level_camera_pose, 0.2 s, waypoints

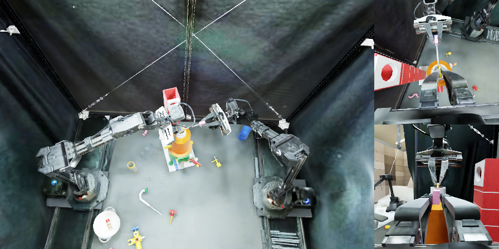R 103 897 448, -87 -32 -37, -38 -2 92, 9. L 6 876 413, 67 71 22, 30 1 -95, 3. Camera 1226, 4 90 44, 100 -4 0
R526724362413468463462498592009 L502719353567571522530501405003

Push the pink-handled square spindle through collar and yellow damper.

R527725362413468462460498592007 L502714353567571522531500405000
